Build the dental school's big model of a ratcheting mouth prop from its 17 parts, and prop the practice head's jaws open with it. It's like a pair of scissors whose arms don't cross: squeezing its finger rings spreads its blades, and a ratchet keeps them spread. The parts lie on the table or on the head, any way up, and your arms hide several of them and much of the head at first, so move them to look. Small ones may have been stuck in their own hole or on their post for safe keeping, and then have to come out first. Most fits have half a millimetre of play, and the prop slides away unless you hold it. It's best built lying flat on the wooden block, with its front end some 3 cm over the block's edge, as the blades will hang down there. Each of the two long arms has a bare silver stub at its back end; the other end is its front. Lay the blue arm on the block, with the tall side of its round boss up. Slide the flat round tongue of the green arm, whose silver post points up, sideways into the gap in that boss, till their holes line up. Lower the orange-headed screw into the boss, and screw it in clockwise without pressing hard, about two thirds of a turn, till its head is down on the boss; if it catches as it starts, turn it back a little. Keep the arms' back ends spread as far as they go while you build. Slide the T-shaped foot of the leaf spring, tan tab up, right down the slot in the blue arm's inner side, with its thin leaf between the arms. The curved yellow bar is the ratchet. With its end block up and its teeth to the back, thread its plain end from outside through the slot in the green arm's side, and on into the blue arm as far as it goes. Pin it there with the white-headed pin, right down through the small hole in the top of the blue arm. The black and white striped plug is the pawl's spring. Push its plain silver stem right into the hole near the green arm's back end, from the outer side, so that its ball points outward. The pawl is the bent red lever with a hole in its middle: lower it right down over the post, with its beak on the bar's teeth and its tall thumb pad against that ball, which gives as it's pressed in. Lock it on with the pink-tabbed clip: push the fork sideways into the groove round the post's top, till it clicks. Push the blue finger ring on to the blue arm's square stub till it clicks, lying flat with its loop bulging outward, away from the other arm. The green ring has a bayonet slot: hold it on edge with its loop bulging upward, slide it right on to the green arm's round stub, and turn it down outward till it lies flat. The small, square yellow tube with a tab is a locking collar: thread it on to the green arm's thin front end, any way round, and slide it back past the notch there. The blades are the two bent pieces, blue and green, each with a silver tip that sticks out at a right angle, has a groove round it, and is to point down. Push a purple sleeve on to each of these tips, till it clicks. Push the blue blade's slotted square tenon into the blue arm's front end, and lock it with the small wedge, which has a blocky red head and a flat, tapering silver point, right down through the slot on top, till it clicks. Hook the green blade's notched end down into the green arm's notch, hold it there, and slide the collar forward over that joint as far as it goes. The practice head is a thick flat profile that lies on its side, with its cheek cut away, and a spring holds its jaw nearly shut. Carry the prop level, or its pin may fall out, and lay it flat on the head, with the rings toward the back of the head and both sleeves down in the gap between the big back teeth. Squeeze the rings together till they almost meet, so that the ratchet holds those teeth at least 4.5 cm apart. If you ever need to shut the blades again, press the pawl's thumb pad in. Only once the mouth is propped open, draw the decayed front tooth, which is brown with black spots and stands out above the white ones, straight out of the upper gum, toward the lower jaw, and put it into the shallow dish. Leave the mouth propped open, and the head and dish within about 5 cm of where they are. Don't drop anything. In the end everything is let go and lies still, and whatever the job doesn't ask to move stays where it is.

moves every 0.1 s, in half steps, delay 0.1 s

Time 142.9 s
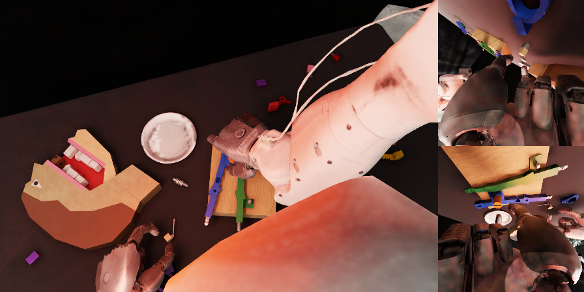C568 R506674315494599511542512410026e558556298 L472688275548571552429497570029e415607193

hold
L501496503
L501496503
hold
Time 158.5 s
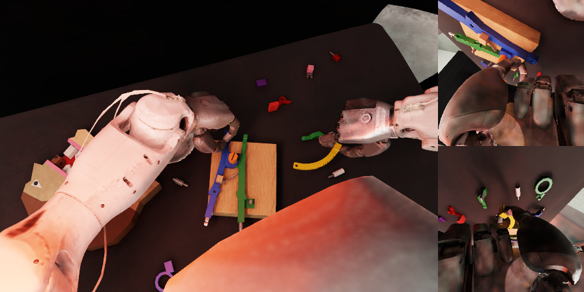C568 R563682324491599505590510457011e615566299 L506684328524596487546501589000e443612250

R406494495501444498492 L499522497
R405498496501442498492e436522530 L496514498
R409500496502446501492e441530524 L496506498
R417500495502450501492 Le500490504
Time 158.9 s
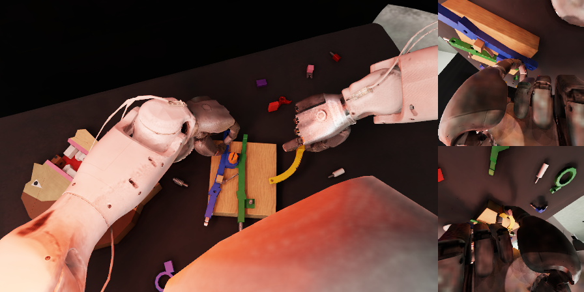C568 R544681324490599502599510497011e600569305 L506686328524596487547500588000e444613250

R430502495500458500492 Le501488507
R445504495500468500492
R469520497500482500492
R486534498500492500492
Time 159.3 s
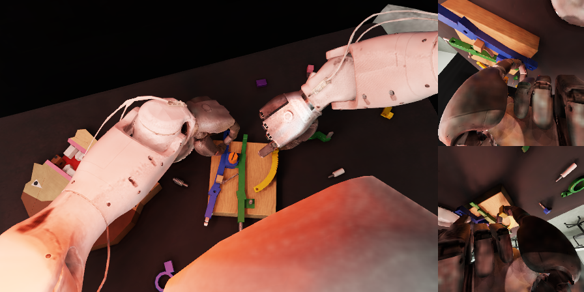C568 R532683324489599500597510521011e590574308 L506686328524596487547500588000e444611251

R497522497
R498506499e508510501
Re511506500
hold
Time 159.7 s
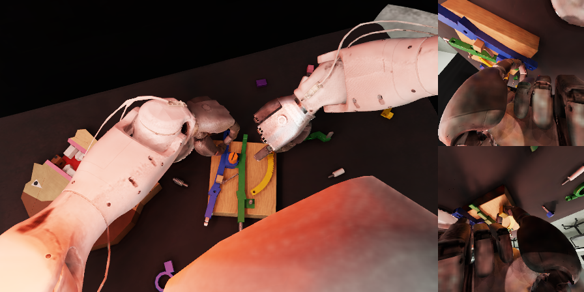C568 R531686324489599500597510522011e588577308 L506686328524596487547500588000e444611251

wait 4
R498500499499502502492
R495500498
R493500497501502503492
R493500497500502504492
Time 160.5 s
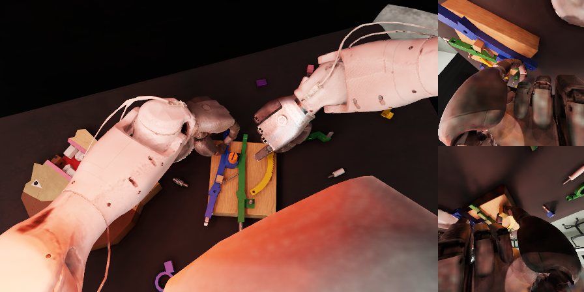C568 R531686324488599500597511521011e589577308 L506686328524596487547500588000e444611251

R493500497
R496502498
R498500499e509506500
hold
